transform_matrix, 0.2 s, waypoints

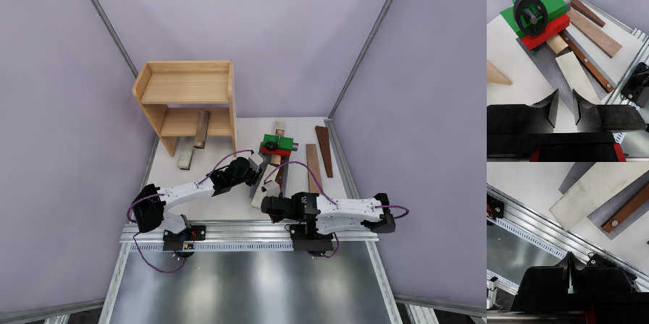R 51 -100 149, 38 34 -86, 47 -87 -13, 0. L 230 -49 174, 52 -70 -49, -78 -62 4, 27. Camera -180 11 964, 52 1 -85, -1 -100 -1
right matrix: 0.797 0.472 0.377 0.051 0.356 -0.872 0.337 -0.100 0.488 -0.134 -0.863 0.149; gripper: 0.000
left matrix: 0.334 -0.783 0.524 0.230 -0.361 -0.620 -0.697 -0.049 0.871 0.044 -0.490 0.174; gripper: 0.027

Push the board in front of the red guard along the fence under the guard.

right matrix: 0.848 0.350 0.399 0.050 0.265 -0.930 0.253 -0.070 0.460 -0.109 -0.881 0.123
left matrix: 0.215 -0.907 0.363 0.242 -0.509 -0.422 -0.751 -0.046 0.834 -0.023 -0.552 0.127; gripper: 0.000
